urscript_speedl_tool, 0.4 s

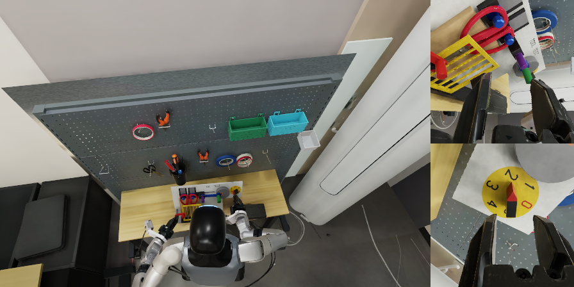R 116 1132 439, -8 35 93, -53 -81 26, 32. L -189 1113 324, 45 21 87, 50 -86 -5, 36. Camera 1328, 0 82 57, 100 0 0

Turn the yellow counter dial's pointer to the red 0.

speedl(in_tool([0.001, -0.006, 0.036, 0.04, 0.06, -0.04]), a=5) # right
rq_move(158) # right
speedl(in_tool([0.000, 0.000, 0.000, 0.00, 0.00, 0.00]), a=5) # left
rq_move(143) # left
